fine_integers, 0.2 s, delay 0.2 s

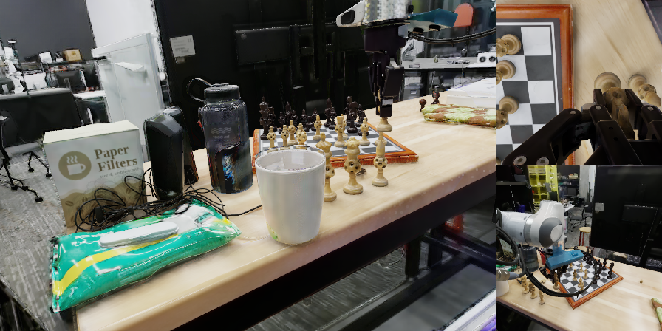R 358 18 133, -3 0 -100, -83 56 2, 26. Camera -72 584 266, 83 -46 -33, -51 -85 -9
35785,1821,13254,14669,-27503,-168,2570

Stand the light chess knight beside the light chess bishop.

31242,2082,9401,14488,-27838,-25,0
